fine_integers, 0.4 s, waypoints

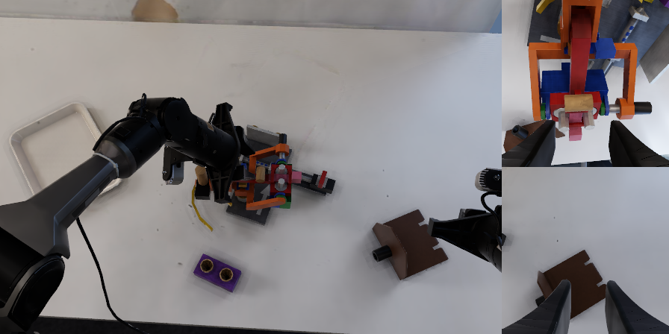R 228 -310 248, 59 -6 -80, -10 -100 0, 24. L 339 28 162, 14 -49 -86, 99 6 12, 39. Camera -1 -14 873, 43 4 -90, 6 -100 -2
22819,-31018,24771,29530,-1437,9774,2422,33902,2751,16239,18495,18996,-3685,3934

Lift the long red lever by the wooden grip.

22670,-31656,24842,29238,-1434,9839,2320,33706,2637,15527,18511,19117,-3877,4042
